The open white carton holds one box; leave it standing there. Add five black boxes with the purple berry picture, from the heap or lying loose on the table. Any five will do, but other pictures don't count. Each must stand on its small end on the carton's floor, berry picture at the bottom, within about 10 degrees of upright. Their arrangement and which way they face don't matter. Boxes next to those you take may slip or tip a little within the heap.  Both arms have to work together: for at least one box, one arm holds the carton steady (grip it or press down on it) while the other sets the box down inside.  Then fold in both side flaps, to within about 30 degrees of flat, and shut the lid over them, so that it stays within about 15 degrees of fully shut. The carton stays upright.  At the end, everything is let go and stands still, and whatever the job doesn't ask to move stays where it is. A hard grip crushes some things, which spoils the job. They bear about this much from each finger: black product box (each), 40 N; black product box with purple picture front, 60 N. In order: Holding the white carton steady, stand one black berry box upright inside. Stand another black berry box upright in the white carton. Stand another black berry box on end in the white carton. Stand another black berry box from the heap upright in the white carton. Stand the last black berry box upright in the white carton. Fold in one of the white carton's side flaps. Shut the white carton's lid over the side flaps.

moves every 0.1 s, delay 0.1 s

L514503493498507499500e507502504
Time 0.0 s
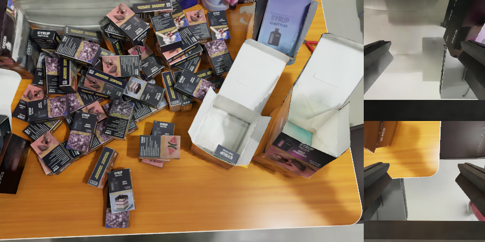C574 R603631262502600498600498499075e636594224 L363616258500600498600500503075e330585228

L547512475491525498500e524506512
L577517451485544497500e545508521
L581515436483552497500e556508522
L563509435485549499500e554505519
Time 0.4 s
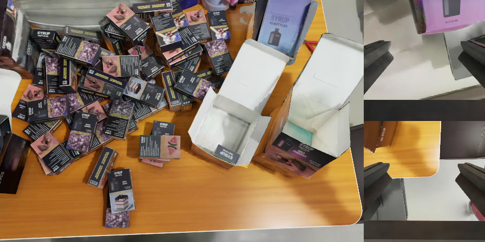C574 R603631262502600498600498499075e636594224 L385621243498599483591495459075e341588232

L534503455490532500500e536502511
L512501481495513500500e515500504
L502501496
hold
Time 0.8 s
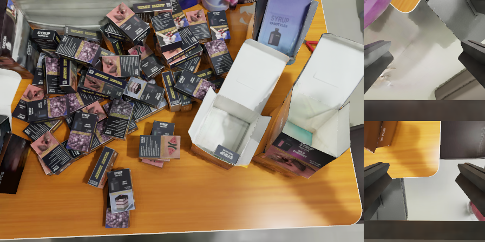C574 R603631262502600498600498499075e636594224 L398622228490596474569488429075e355589237

hold
hold
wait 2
L503502500e501500501
L515504502498497499500e505498503
